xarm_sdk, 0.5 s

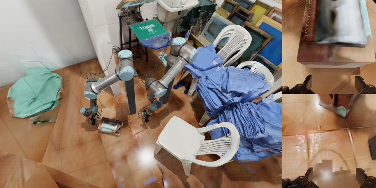R -230 159 -684, 5 39 -92, 100 -2 4, 88. L -44 733 -731, -17 -28 -95, -85 53 0, 88. Camera -914 440 999, 52 -19 -83, -34 -94 0
right.set_servo_cartesian([-229.6, 159.0, -684.3, 177.5, -22.9, 89.7])
right.set_gripper_position(850)
left.set_servo_cartesian([-44.3, 732.8, -731.3, -179.8, -18.9, -121.8])
left.set_gripper_position(850)

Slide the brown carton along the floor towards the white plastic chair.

right.set_servo_cartesian([-229.5, 158.9, -684.3, 177.5, -22.9, 89.7])
left.set_servo_cartesian([-53.8, 727.1, -769.2, -179.7, -18.8, -121.8])
